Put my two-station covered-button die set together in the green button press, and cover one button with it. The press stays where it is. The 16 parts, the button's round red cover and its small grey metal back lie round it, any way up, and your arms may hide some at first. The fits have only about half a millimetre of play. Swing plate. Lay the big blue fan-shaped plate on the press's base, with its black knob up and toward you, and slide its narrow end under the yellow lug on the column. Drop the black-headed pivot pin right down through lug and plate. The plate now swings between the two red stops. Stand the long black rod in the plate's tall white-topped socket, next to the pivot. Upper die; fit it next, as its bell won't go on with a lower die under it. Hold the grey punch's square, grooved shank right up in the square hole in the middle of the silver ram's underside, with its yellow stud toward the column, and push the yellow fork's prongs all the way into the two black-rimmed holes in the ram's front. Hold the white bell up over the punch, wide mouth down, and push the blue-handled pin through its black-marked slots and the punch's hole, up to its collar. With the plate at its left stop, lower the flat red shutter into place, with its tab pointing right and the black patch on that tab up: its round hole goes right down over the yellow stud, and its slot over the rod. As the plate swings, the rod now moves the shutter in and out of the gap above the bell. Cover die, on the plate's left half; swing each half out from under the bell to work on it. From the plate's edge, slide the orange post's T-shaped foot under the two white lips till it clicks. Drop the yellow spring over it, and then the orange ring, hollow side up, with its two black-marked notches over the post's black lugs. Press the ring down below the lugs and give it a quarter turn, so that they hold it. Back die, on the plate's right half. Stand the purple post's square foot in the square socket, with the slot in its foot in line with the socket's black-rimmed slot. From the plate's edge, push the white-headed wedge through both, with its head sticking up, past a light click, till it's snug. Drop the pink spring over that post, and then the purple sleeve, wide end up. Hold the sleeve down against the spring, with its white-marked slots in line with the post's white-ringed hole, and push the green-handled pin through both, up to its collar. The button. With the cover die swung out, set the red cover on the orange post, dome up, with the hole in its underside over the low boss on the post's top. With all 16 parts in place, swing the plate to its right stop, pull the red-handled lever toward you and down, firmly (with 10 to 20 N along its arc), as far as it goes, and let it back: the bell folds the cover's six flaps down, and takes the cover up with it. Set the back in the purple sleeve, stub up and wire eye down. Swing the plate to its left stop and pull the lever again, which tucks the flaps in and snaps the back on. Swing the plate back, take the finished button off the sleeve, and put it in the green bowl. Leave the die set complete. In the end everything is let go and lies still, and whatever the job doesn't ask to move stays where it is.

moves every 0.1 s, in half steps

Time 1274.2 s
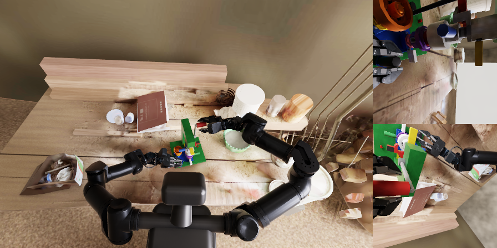C556 R529731403425559531480436574042e624689321 L504806377593538503503500400022e404742321

R499492503
R501494502
R501496502
R500496500
R500496500
R500496500
R498496501
R500496500
R500496500
R499496498
R499496498
R500496500
R500496500
R500496500
R500496500
R500496500
R500496500
R500496500
hold
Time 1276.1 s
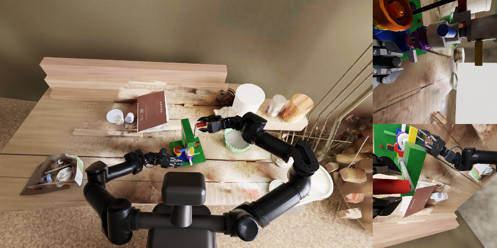C556 R529731404425559531480436574042e624688320 L504806377593538503503500400022e404742321

hold
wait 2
R522482490 L512498498500492500490
R544464482 L524498496500482500490
R546462486 L523498494500484500490
R551484488501500504515 L521498494499486498490
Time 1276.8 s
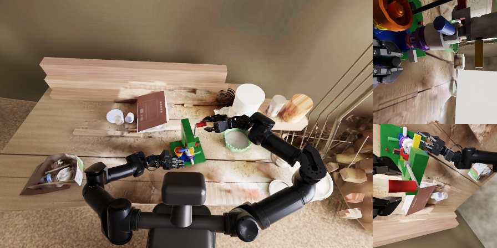C556 R536725401425559530479436574044e628689315 L508806376592538512513500401022e403742320

R563506486501500502515 L521498494499484498490
R573518491500502500511 L523498494499484498490
R563540498494502500500 L522498496500484500490
R555556506487504500500 L522498496500484500490
R553568506482506498500 L525498497499484498490
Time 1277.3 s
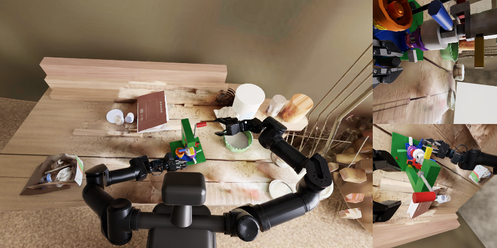C556 R551732400425560528480439576056e632693310 L513806376589538526528500404021e403744318

R533544503489504498500 L516498498499490498490
R512550510485504499500 L518498498500490500490
R500564519474504499500 L522498501500484500490
R500574519471506498500 L523496500499484498490
R493574517473506497500 L523496500499484498490
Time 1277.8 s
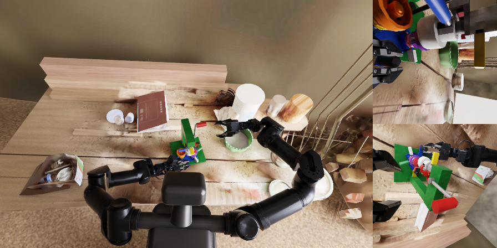C556 R554744404426564521484453587056e629695315 L517806376585538537540500409021e405746318

R488578515471506498500 L524496502499482498490
R486578514473506497500 L524496502499484498490
R479578507476504498500 L523496504500484500490
R474578503476504498500 L523496504502484499490
R470582500473504497500 L523496504501484497490
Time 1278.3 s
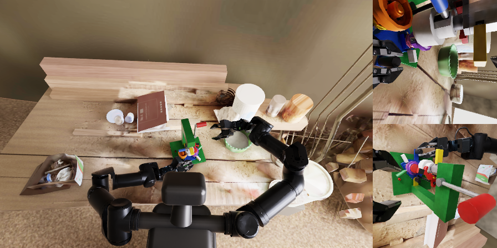C556 R549761407428568510488473595056e621698326 L522806377578538550554500416022e408750318

R478558497482502498500 L516496503499490498490
R475556496485502499500 L517496505499490498490
R469564496480506499500 L519496506500486500490
R460576495478504497500 L522496507500484500490
R472554493485502499500 L517496505501490497490
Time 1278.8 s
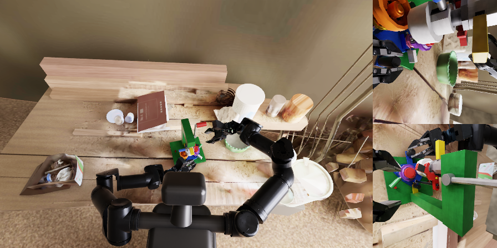C556 R541775406428569501491488599056e613704334 L526806379571538559564500423022e413754318

R475554494485502499500 L517496507501488497490
R469562496480504499500 L520496510501484497490
R461568493480504497500 L523496511499484498490
R476544494489502498500 L526496514500480500490
R492518496 L530496517500476500490
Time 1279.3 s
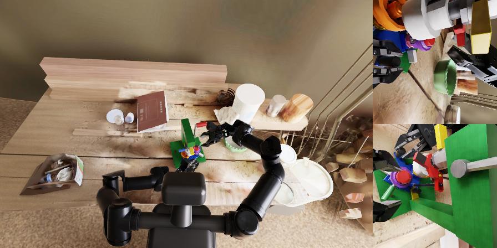C556 R536785406429570496494499600056e607708338 L530806381561538569575501434022e419758318

R501506497 L530496519501474497490
R499504498 L526496520501474497490
R499504498 L519496512499484498490e532510507
R499504498 L515496512499488498490e527504509
R499504496 L516498514502488499490
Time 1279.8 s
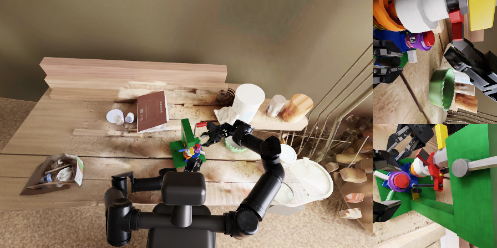C556 R536785406429570496494499600056e607708338 L535806385549538579585500447021e428762319

R499504496 L516498514502486499490
R499504498 L512496510500490500490
R499504498 L510496509500492500490
R499504498 L510496511501490497490
L509496507501492497490
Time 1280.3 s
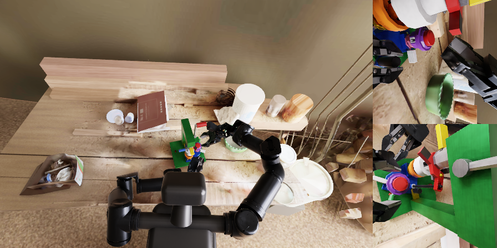C556 R536785406429570496494499600056e607709338 L537806387541538583590500455021e434764319

L509496507500494500490
L507496508500494500490
L506496506
L504496505
L503496503
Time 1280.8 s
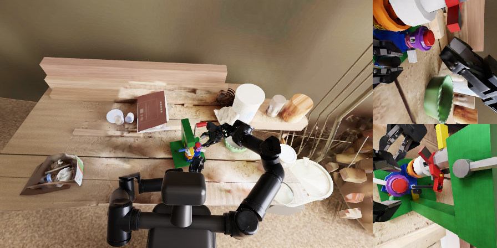C556 R536786406429570496494500600056e606709338 L538806388538538584591501458022e437764319

L503496503
L503496503
L503496501
L503496501
L503496501
L502496499
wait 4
R489512498 L500498500
R478522497 L500500500
R475524496497498499500
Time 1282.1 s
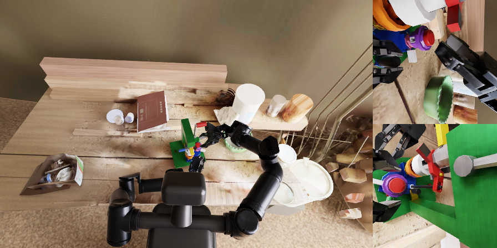C556 R533788406429570496494500600056e605710339 L538806388538538584591500458022e437764319

R486514497
R489510498 L500500500500500500515
R489512500 L500500500500500500515
R489514498 L500502500498500501512
R491512499 L498504501
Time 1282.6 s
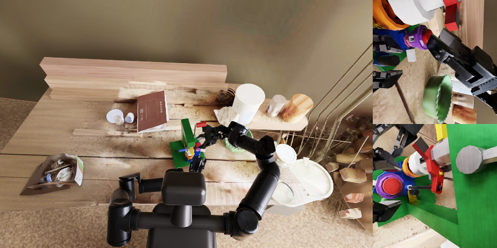C556 R530791405429570495493500600056e602712340 L539806388539538584591500458035e437764319

R491510499 L496504501
R491510499500498500500 L496506501
R489508500 L496506501
R493506498 L496506501
R497504499500500500467 L496506501
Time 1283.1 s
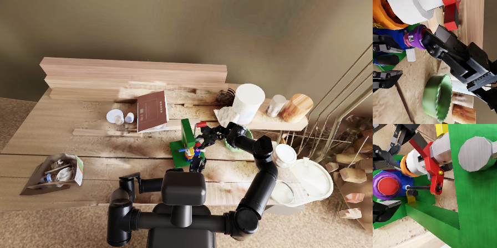C556 R528793405429570494492501600052e601713341 L539806388539538584591500458035e437764319

R500502500500500500467 L496506501
R500500500500500500475 L496504501
R500500500500500500488 L496504501
R500500500500500500488
R500500500500500500488
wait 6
R505470502500502500490 L490490478
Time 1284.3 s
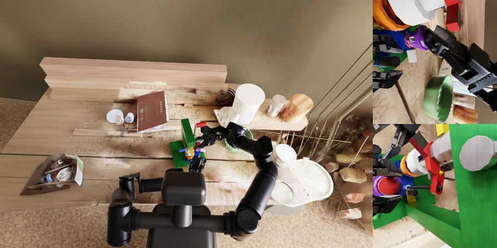C556 R528793405429570494493501600036e601712341 L538806388538538584591500459035e436764319

R510440505499504498490 L480478456
R509444507 L488484460
R531468516502516499490 L482472468
R556490520499528498490 L470456470
R556492518499524496490 L475458477
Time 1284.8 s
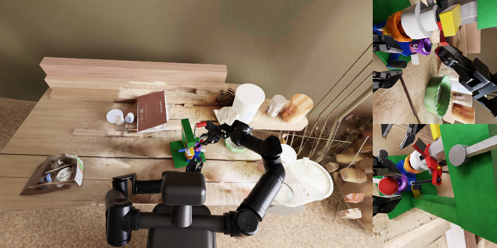C556 R536786408430572503506502600036e608707338 L532799379538539584591500459035e428763317

R554494519499524496490 L476452485
R561496522499530496490 L469444490
R556500518499526496490 L475450494
R556498518499524496490 L489474500
R561498522497528497490 L499492498
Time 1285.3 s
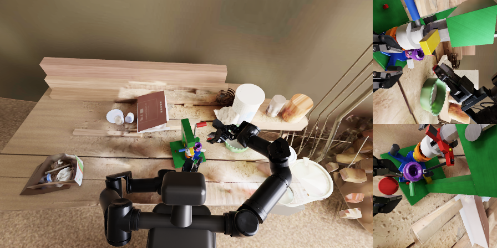C556 R550786413435574517529503596036e613705333 L527790377538539584591500458035e422759318

R556498520499526498490
R556498518499526498490
R563498520497530497490
R554496519499524496490
R552496521501524496490
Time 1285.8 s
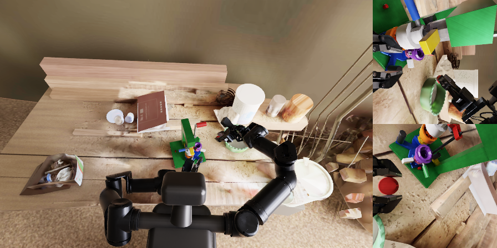C556 R564787417443577530550504586036e618704330 L527790377538539584591500458035e422759318

R563498526499530496490
R554496521499526498490
R555494523499526496490
R562496524499530496490
R552494521501524497490
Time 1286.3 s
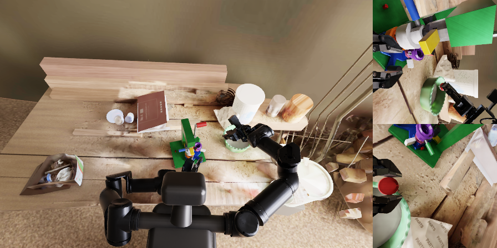C556 R578788423454579541570503572036e620703328 L527790377538538584591500458035e422759318

R556496520499526496490
R564498524499530496490
R554496521499524498490
R554500521499526498490
R563504522498532494490
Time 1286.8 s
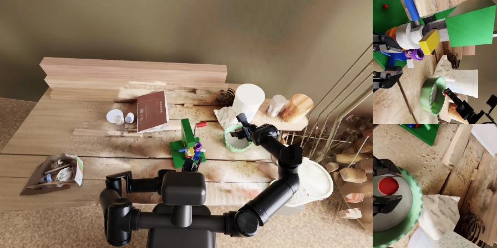C556 R595788428470581550587501550036e620704328 L527790377538538584591500458035e422759318

R551504518499524496490
R535526513499516498490
R529548511499514498490
R525556506497512499490
R516534503497508499490
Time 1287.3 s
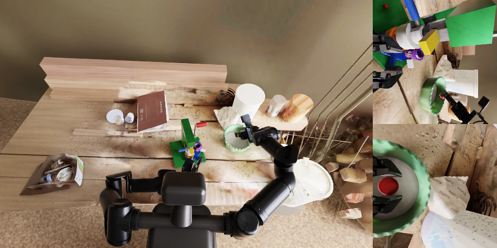C556 R601796431477582553592500540036e618708329 L527790377538538584591500458035e422759318

R507528502
R501528502
R499532498
R499528496
R499522498
